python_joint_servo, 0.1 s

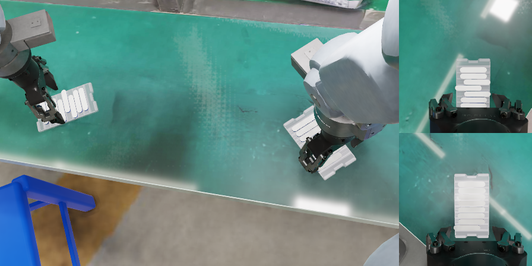R joints 58 72 -142 97 128 -24 -5, 433 -256 16, -1 1 -100, 57 -82 -1, 75. L joints 130 73 -45 -76 -88 22 32, 531 246 17, 0 0 -100, -94 -35 0, 74. Camera 153 -201 861, 35 19 -92, 7 -98 -17
right.servo_j([1.008, 1.249, -2.470, 1.687, 2.232, -0.413, -0.087])
right.gripper.move(0.075)
left.servo_j([2.262, 1.276, -0.782, -1.327, -1.538, 0.385, 0.554])
left.gripper.move(0.074)

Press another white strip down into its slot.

right.servo_j([1.010, 1.249, -2.470, 1.688, 2.232, -0.411, -0.085])
left.servo_j([2.264, 1.276, -0.783, -1.326, -1.541, 0.388, 0.556])
left.gripper.move(0.073)
